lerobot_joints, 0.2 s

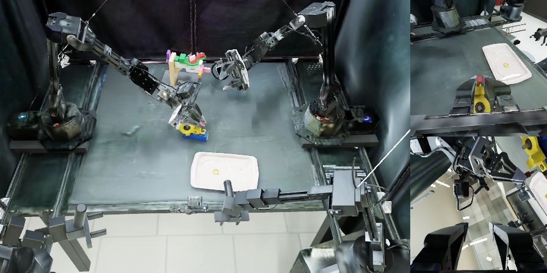R joints -45 18 36 87 96 -25, 58 -107 200, -79 62 6, -35 -36 -86, 31. L joints 5 15 35 54 -26 -37, -28 -24 95, -29 -80 -52, -94 34 1, 12. Camera -883 -16 1017, 65 -2 -76, -2 -100 0
{"right_j1.pos": -44.8, "right_j2.pos": 17.9, "right_j3.pos": 36.1, "right_j4.pos": 87.3, "right_j5.pos": 96.1, "right_j6.pos": -24.7, "right_grip.pos": 52, "left_j1.pos": 4.9, "left_j2.pos": 15.1, "left_j3.pos": 34.9, "left_j4.pos": 54.0, "left_j5.pos": -25.9, "left_j6.pos": -37.5, "left_grip.pos": 20}

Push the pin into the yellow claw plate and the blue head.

{"right_j1.pos": -44.8, "right_j2.pos": 17.9, "right_j3.pos": 36.1, "right_j4.pos": 87.3, "right_j5.pos": 96.1, "right_j6.pos": -24.7, "right_grip.pos": 53, "left_j1.pos": 5.4, "left_j2.pos": 15.2, "left_j3.pos": 34.7, "left_j4.pos": 54.1, "left_j5.pos": -26.4, "left_j6.pos": -37.6, "left_grip.pos": 0}
